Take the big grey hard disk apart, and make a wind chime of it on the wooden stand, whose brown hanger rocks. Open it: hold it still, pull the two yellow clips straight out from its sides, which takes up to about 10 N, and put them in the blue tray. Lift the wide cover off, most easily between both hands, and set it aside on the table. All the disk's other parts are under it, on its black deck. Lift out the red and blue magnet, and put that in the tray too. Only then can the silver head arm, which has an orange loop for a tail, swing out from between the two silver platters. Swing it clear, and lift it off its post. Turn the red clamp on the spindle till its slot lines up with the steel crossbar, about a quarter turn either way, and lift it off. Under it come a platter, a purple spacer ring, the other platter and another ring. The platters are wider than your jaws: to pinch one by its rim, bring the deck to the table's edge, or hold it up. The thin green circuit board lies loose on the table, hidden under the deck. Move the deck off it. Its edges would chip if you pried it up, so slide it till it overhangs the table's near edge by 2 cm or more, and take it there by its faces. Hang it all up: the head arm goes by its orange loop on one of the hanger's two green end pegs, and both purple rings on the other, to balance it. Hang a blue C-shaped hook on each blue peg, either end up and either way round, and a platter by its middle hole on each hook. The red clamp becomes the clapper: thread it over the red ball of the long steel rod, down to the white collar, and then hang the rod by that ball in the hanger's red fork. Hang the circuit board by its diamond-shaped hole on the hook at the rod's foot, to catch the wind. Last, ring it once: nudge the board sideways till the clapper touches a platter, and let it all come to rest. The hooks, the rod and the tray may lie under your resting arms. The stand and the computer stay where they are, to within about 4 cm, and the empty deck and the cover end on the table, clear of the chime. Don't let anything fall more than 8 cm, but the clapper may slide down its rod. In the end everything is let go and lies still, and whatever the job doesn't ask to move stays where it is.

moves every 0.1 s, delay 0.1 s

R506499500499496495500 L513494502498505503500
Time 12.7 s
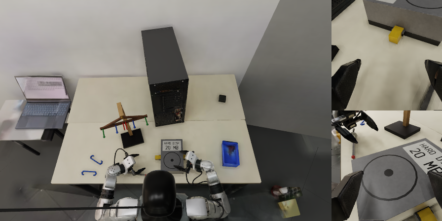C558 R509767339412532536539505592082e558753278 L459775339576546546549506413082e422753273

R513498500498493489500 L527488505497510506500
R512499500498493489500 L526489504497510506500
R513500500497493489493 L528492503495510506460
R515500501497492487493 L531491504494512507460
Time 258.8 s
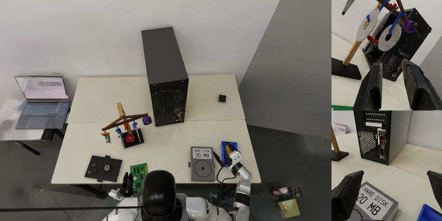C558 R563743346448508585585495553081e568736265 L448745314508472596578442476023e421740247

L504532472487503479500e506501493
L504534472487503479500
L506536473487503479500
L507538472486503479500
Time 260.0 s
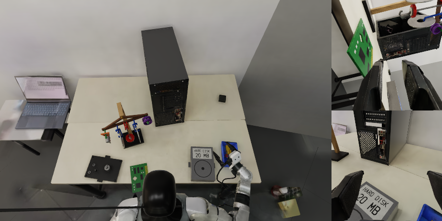C558 R563743346448508585585495553081e568736265 L453777296501494600517402493023e434743238

L508524486494502490500
L507520489494501491500
L507517491494501492500
L507515493495501494500
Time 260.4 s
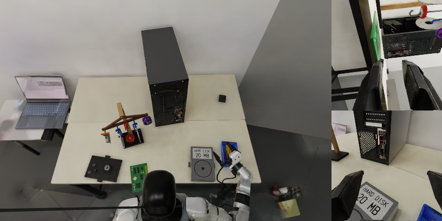C558 R563743346448508585585495553081e568736265 L454783295501496600507400496023e438745236

L506514494495501494500
L506513494495501495500e513500494
L506512494495501495500e514499494
L508511494496502495500
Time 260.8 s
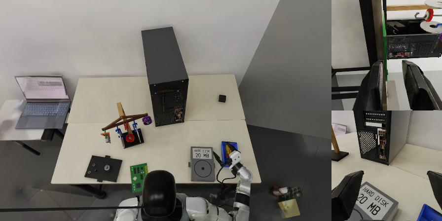C558 R563743346448508585585495553081e568736265 L454787296500497600501400497023e441747236

L507510492496503497500
L507507492496502498500
L507504491497501498500e506496495
L507503492497501498500
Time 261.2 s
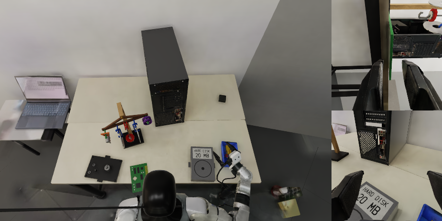C558 R563743346448508585585495553081e568736265 L455788296500498600500400498023e442747236

L507504491496502499500
L506504491496502499500
L505503493497501499500
L503502496
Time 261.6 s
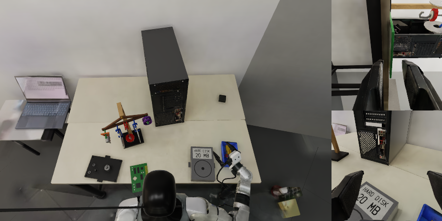C558 R563743346448508585585495553081e568736265 L455789295501500600499400500023e444747235

L502501497
L502500499
hold
hold
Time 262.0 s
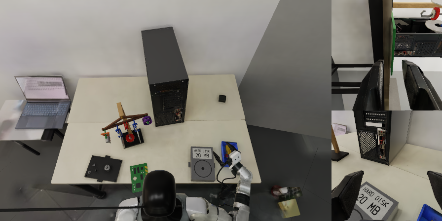C558 R563743346448508585585495553081e568736265 L456789294502501600499400501023e444747235

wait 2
L498499509500501500500
L496498517
L497497522
L498497522501501500500e506504501
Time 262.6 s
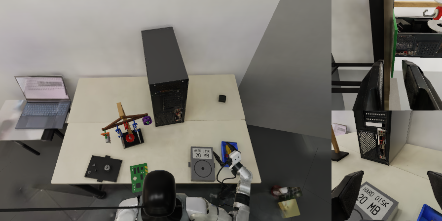C558 R563743346448508585585495553081e568736265 L456789298503502600498400502023e444747235

L498498520e510505501
L498498519
L498499513
L499498508
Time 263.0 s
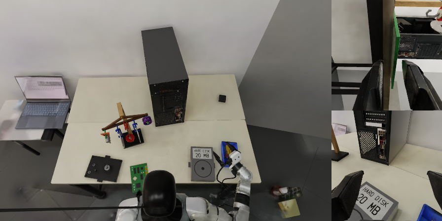C558 R563743346448508585585495553081e568736265 L456789303504502600498400502023e445748236

L499498504502500501477
L499498503502500501477
L499498503502500501490
L499500502
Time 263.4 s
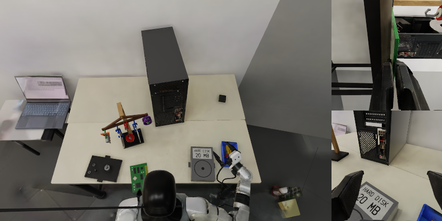C558 R563743346448508585585495553081e568736265 L456788304504501600498400501003e445749236

L499500502
hold
L499492501
L499485500
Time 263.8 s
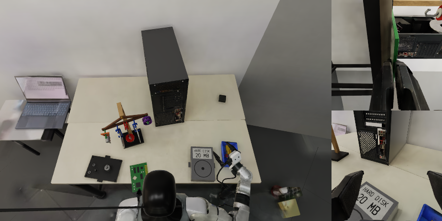C558 R563743346448508585585495553081e568736265 L456788305504501600499400501003e445748236

L500478500e506485487
L501475501e507485487
L501482502
L501489503
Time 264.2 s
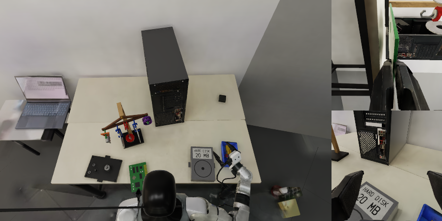C558 R563743346448508585585495553081e568736265 L456782304503502600499400502003e447745233

L500495501
L500496500
L500497500
L500497500
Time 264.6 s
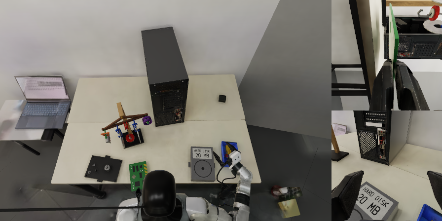C558 R563743346448508585585495553081e568736265 L456782305504501600499400501003e447744232

L500498500
hold
hold
hold
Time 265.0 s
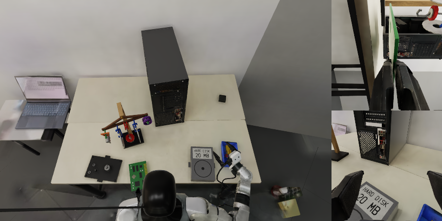C558 R563743346448508585585495553081e568736265 L456781305504501600499400501003e446744232

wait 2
L494495513498500506498
L487491525497499513498
L487490526498499514498
L485488528497499516498
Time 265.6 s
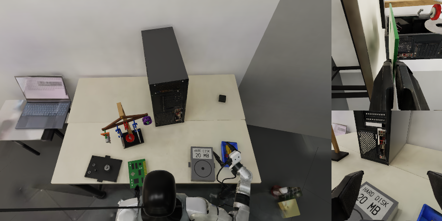C558 R563743346448508585585495553081e568736265 L454780309504503600507400503003e445744233

L484488531496499519498
L482485533496499522498
L482485531497498523498
L483486526496498523498
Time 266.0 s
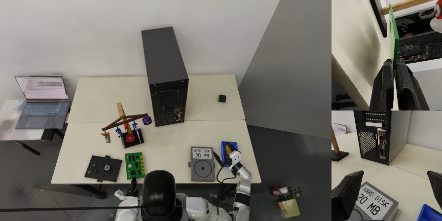C558 R563743346448508585585495553081e568736265 L448776320502511599533406509003e441747236

L484486524497498523498
L485486521496498523498
L486486520497497523498
L489486518497497523498
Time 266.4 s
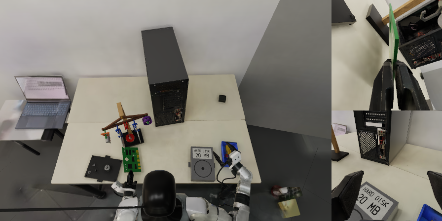C558 R563743346448508585585495553081e568736265 L444773328497517598557419516003e438750240

L491487516497497523498
L492487514496498523498
L493486514496498523498
L495486513497497523498
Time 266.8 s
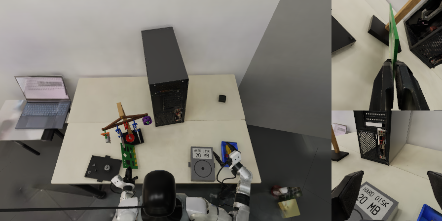C558 R563743346448508585585495553081e568736265 L442771331492522597574436521003e435751244

L496485513497497523498
L498486513496497523498
L500486513496497523497
L501486513496497523498
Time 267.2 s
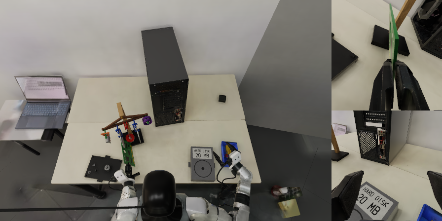C558 R563743346448508585585495553081e568736265 L441767336482525595589463526003e432754250

L502486514496497523498
L502488512497498518498
L502490509498498513497
L501492508498497510497
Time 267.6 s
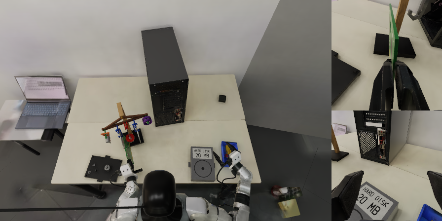C558 R563743346448508585585495553081e568736265 L443764339476526594594484528003e430756257

L501490509499498509497
L501490509500498509498
L500492506501498506498
L499493504502499503498
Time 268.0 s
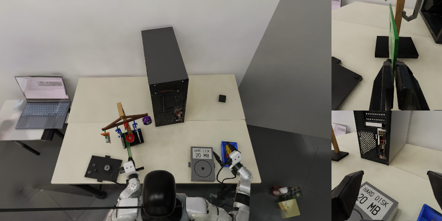C558 R563743346448508585585495553081e568736265 L444763342473526593596496529003e429758262

L497493503
L497492503503499500498
L497492503503498500497
L497492503503498500498
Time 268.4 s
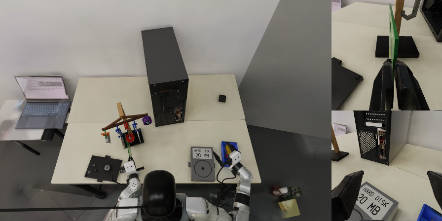C558 R563743346448508585585495553081e568736265 L444763342472526593596497529003e429758263

L498494503
L499496502
L500497501
hold
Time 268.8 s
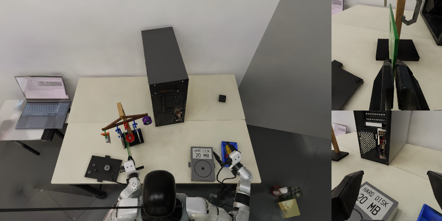C558 R563743346448508585585495553081e568736265 L444762342472524593595496530003e430758263

hold
hold
hold
L503497504
L506494508
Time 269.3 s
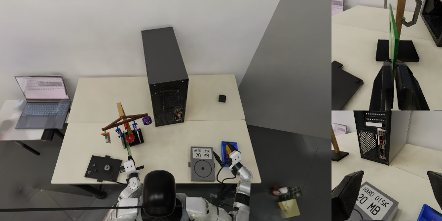C558 R563743346448508585585495553081e568736265 L444761343471524593595496531003e430759264

L506497506
L503502502
L505503501
L508503502
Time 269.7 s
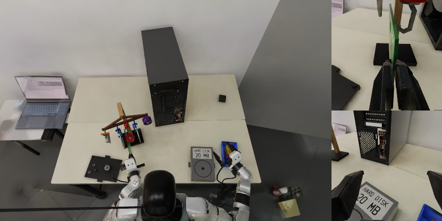C558 R563743346448508585585495553081e568736265 L445759345471523593595496531003e431760268

L510503503
L509505503
L508505504e500501509
L508506503e500500508
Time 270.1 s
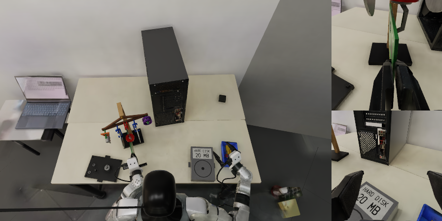C558 R563743346448508585585495553081e568736265 L448759346472523593595495530003e432761270

L506505502
L504508501
L502508501
L501508501
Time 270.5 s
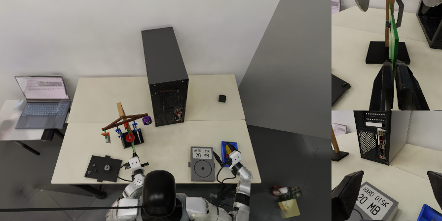C558 R563743346448508585585495553081e568736265 L450761346471524593595496531003e432761271

L501506500
L500504499
L500503499
L500503499
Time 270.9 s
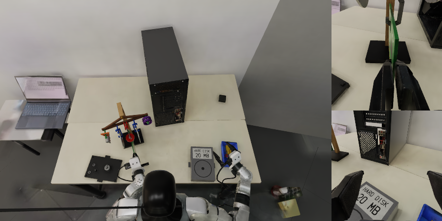C558 R563743346448508585585495553081e568736265 L450762346471524593595496531003e433761271

L500502500
L500502499
L500502500
hold
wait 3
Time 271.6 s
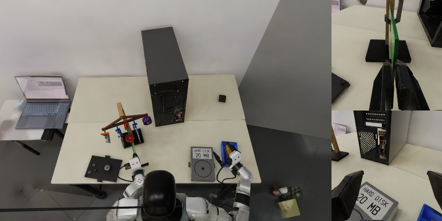C558 R563743346448508585585495553081e568736265 L450763346471524593595496531003e433761271

L500500500500501501521
L500500500500501501521
L500500500500500500516
hold
hold
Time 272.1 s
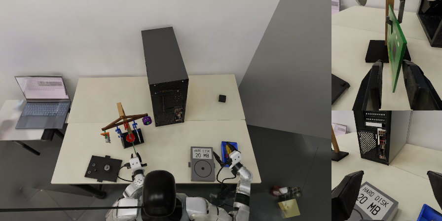C558 R563743346448508585585495553081e568736265 L450763346471524593595496530024e432761271

hold
hold
L504500488
L507500477
L498492474504505500500
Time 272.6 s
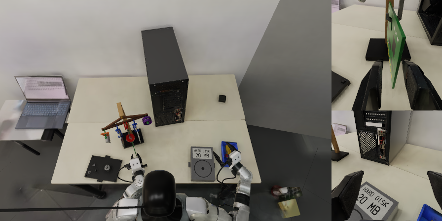C558 R563743346448508585585495553081e568736265 L451764343471525592595497530024e431759267

L486485477508509501500
L475480486512513500495
L471476495516515498495
L476481505517516498478
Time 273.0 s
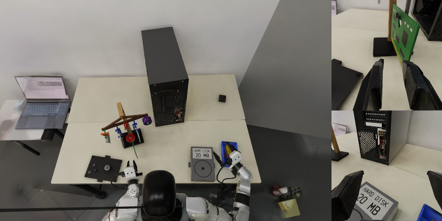C558 R563743346448508585585495553081e568736265 L445761336482519596598497519021e424752257

L483490511517515499480
L492499519516515500493
L497508523514515501500
L500512528512515501500
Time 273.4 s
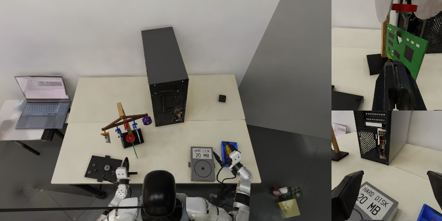C558 R563743346448508585585495553081e568736265 L441759342505497600600495495000e422748257

L500515528509513502500
L498514523506510501500
L494510519504507501500
L491505516503505500500
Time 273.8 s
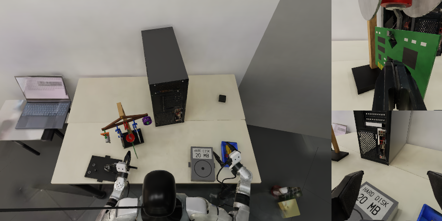C558 R563743346448508585585495553081e568736265 L442763351521487597598497479000e424754266

L489501515503504500500
L490500512502503500500
L490499510502502500500
L490498509
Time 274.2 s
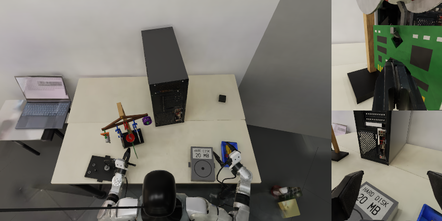C558 R563743346448508585585495553081e568736265 L441764355527485595596499472000e425756271

L490498509503500499500
L491497510503501499500
L490497510503501499500
L491497507
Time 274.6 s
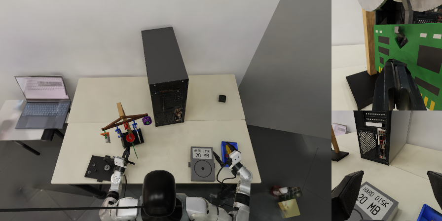C558 R563743346448508585585495553081e568736265 L441764358531483594595500469000e426757274

L492497504
L493496502
L494494502
L494494502
